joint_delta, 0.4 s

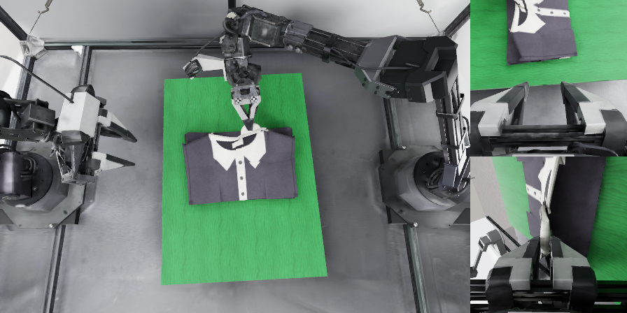R joints -30 38 -26 36 108 -30, 113 -36 160, -73 -11 -67, 68 -2 -73, 11. L joints 11 -43 47 -10 47 16, 26 192 235, 0 -64 -77, -100 1 0, 41. Camera -156 -7 799, 29 0 -96, 0 -100 0

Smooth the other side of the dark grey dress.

R485533495522504455489 L500500500500500500501
